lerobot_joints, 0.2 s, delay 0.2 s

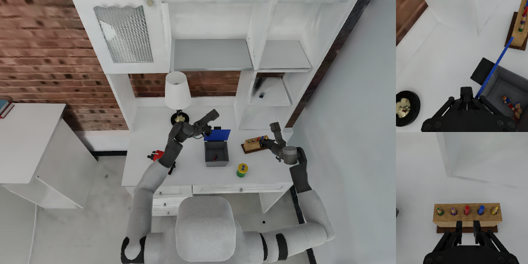R joints 30 61 -21 -93 64 52 1, 569 -371 136, 74 18 -65, 23 -97 0, 18. L joints -60 6 37 -80 6 66 -46, 601 -64 227, 56 -52 -65, -79 -55 -25, 0. Camera -96 25 1195, 57 -2 -82, -2 -100 1
{"right_j1.pos": 29.5, "right_j2.pos": 61.3, "right_j3.pos": -21.1, "right_j4.pos": -93.1, "right_j5.pos": 64.4, "right_j6.pos": 51.9, "right_j7.pos": 1.3, "right_grip.pos": 25, "left_j1.pos": -59.7, "left_j2.pos": 6.1, "left_j3.pos": 37.5, "left_j4.pos": -79.7, "left_j5.pos": 5.8, "left_j6.pos": 65.6, "left_j7.pos": -45.8, "left_grip.pos": 0}

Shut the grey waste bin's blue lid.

{"right_j1.pos": 29.5, "right_j2.pos": 61.3, "right_j3.pos": -21.1, "right_j4.pos": -93.1, "right_j5.pos": 64.4, "right_j6.pos": 51.9, "right_j7.pos": 1.3, "right_grip.pos": 25, "left_j1.pos": -46.3, "left_j2.pos": 0.6, "left_j3.pos": 29.1, "left_j4.pos": -93.4, "left_j5.pos": 38.0, "left_j6.pos": 68.2, "left_j7.pos": -67.0, "left_grip.pos": 0}
